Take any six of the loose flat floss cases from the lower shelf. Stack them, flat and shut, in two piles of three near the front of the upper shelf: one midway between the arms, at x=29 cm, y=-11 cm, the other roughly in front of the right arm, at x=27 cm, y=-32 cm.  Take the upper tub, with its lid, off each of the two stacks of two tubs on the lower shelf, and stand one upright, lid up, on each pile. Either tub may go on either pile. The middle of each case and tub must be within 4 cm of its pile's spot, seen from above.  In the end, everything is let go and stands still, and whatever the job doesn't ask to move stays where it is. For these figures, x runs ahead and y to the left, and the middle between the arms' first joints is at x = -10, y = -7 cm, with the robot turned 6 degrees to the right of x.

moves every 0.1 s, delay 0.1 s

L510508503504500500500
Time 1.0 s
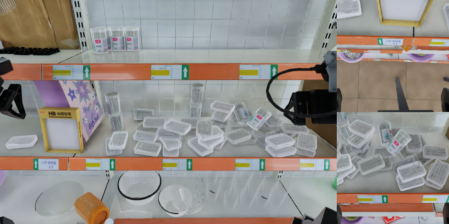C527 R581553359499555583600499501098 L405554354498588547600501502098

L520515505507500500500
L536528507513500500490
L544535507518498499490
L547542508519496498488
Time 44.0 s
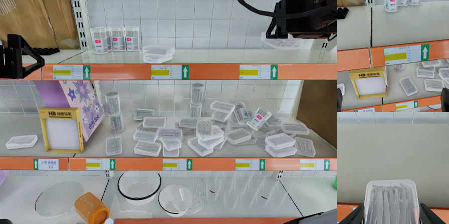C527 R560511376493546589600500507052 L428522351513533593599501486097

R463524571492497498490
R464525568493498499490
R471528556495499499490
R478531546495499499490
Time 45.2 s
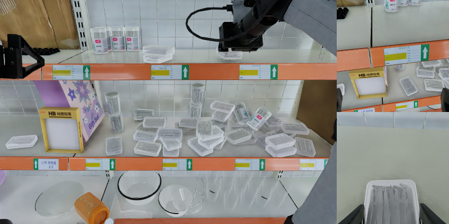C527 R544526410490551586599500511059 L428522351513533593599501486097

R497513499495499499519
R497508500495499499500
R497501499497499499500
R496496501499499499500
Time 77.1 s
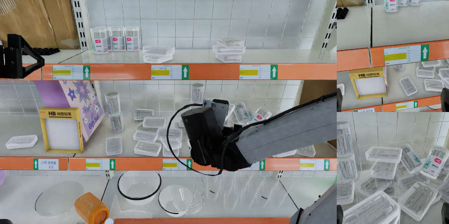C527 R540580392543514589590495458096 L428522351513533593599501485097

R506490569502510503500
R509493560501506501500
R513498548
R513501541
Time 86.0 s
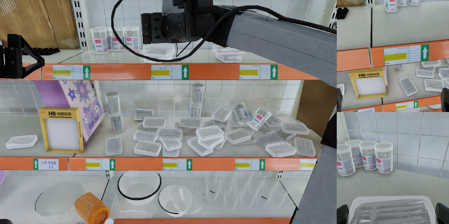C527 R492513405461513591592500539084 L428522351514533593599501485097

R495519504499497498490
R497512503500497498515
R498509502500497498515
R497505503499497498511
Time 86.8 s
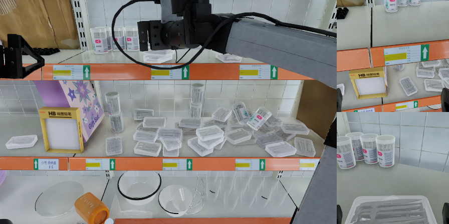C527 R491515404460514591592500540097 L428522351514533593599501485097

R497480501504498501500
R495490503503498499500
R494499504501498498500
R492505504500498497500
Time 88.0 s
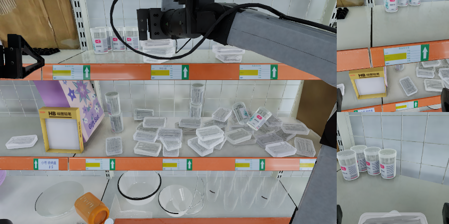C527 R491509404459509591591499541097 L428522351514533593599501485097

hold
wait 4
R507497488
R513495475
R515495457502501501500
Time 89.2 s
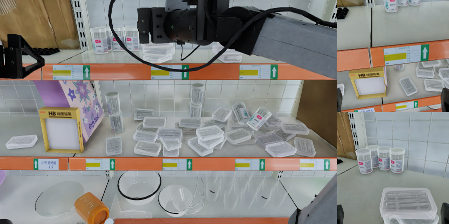C527 R491508384455503589589501545092 L428522351514533593599501485097

R491556443503514498494
R493567456502514496492
R495573465501513496494
R495579485501509495493
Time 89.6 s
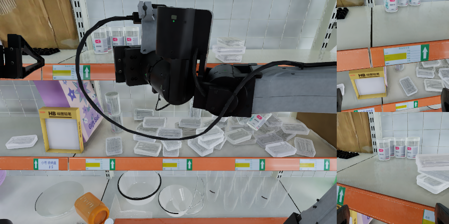C527 R482523364459496591591503541081 L428522351514533593599501485097

R489587498501505493495
R485590515501500492500
R483587525502495492500
R483577539502491494500
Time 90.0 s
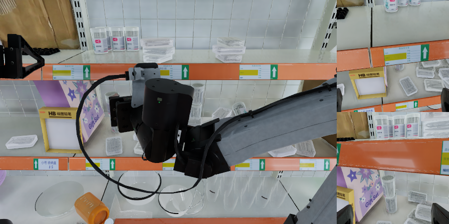C527 R478547365463493593593504537076 L428522351514533593599501485097

R480571546502486494500
R477561552500481494500
R475554554498476495500
R473538558496471496500
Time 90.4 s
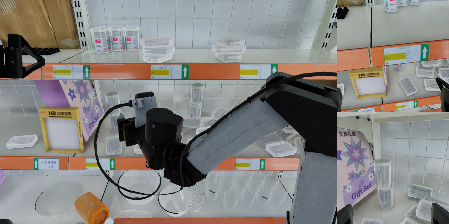C527 R475569385457494590590498543076 L428522351514533593599501485097

R469520560494468499500
R464505551495470501500
R459501539496474502500
R456504524497480501500
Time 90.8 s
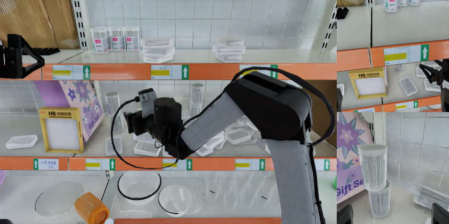C527 R469577410439502579579497561076 L428522351514533593599501485097

R458507517497487501500
R473505508498492502500
R487504501498496502500
R495503497498498502500
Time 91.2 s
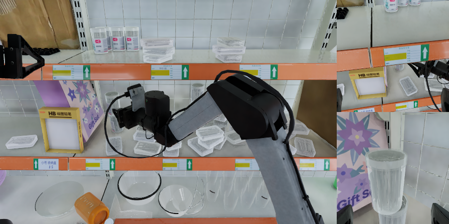C527 R458578417429503571571497571076 L428522351514533593599501485097

R497502498
R497502498
R497503498
R498503498
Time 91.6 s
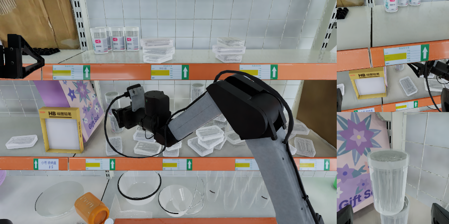C527 R458578416429503570570498571076 L428522351514533593599501485097

R498503498
R498501498
hold
hold
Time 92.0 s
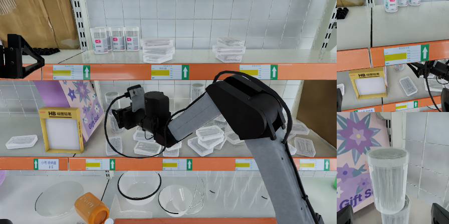C527 R458579416429503570570500571076 L428522351514533593599501485097

hold
R492499505
R484499511
R478498516
R475499517
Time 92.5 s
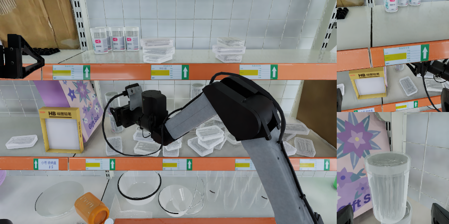C527 R455578419429502570570500571076 L428522351514533593599501485097

R477500515
R480500513
R485502510
R488502508
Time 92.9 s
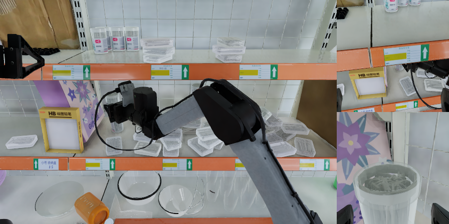C527 R448578426429502570570500571076 L428522351514533593599501485097

R492502504
R496502501
R498502500
R498502499
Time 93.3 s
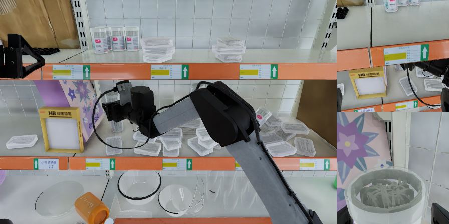C527 R446579427429502570570500571076 L428522351514533593599501485097

R498502499
R498502499
R498502499
R498501499
R498501499
hold
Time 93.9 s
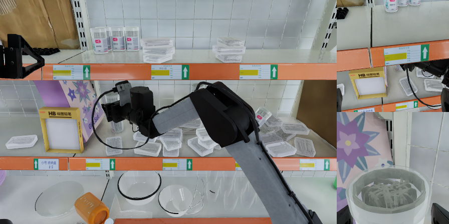C527 R446579427429503570570500571076 L428522351514533593599501485097

hold
hold
hold
R501500500500500499463
R501500500500500499463
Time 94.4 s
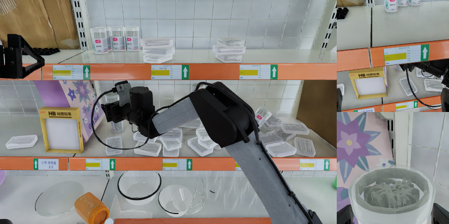C527 R445579427428503570570500572066 L428522351514533593599501485097

R501499500500500500483
R501498500500500500490
R501498500500500500490
R501498500500500500490
R501496500
R502493499
R503490498
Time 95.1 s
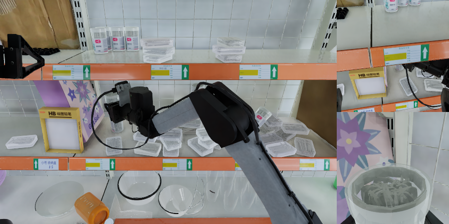C527 R445579427428503570570500572049 L428522351514533593599501485097

R504487497
R504487497
R504487497
R503487498
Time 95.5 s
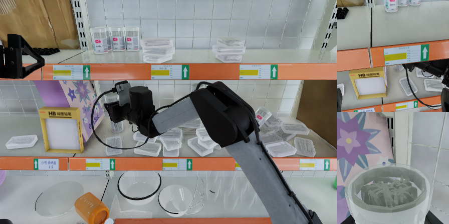C527 R445579427428504570570500572049 L428522351514533593599501485097

R503487498
R503488498
R503488498
R503489498
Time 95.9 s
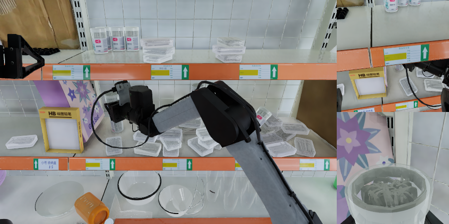C527 R446579427428505570570500572049 L428522351514533593599501485097

R502492499
R501496499
hold
R500502500
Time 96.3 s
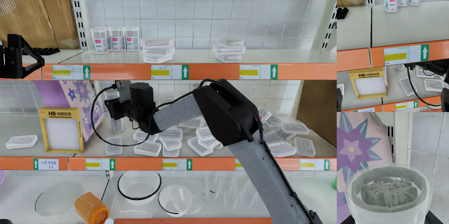C527 R446576426428504570570500572049 L428522351514533593599501485097

hold
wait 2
R507500488501501500490
R514499476501503500490
R517497453500507500490
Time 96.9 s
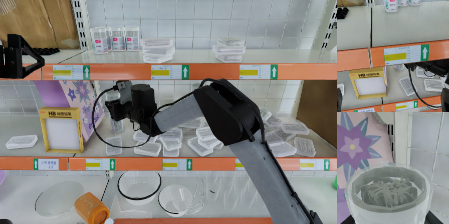C527 R448577424429504570570500571049 L428522351514533593599501485097

R517492436500510500490
R516493426501512500490
R518496427501514500490
R523500432500516499490
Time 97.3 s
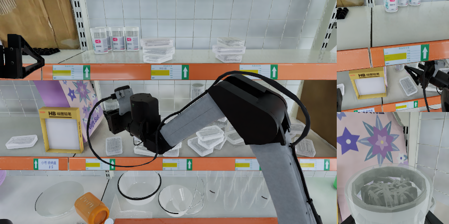C527 R452574401432502573573500568049 L428522351514533593599501485097

R527501436499517498490
R530485441500515499490
R531469446500514500490
R531451457500512500490
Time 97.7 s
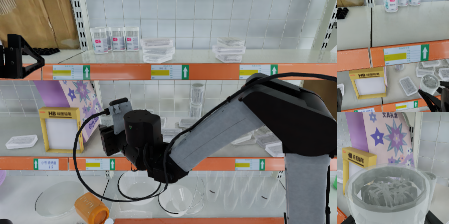C527 R457571375438503579579499562049 L428522351514533593599501485097

R529442464500510500490
R528435476500509500490
R525427484501507502490
R523417496501506504490
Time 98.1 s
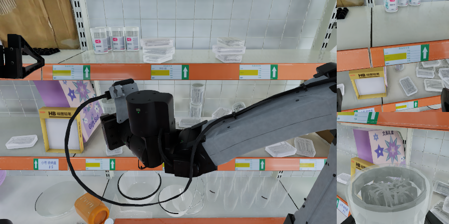C527 R467553362443505582582496557049 L428522351514533593599501485097

R523415503501505504490
R523418514501505504490
R524423524501505504490
R525432540501506503490
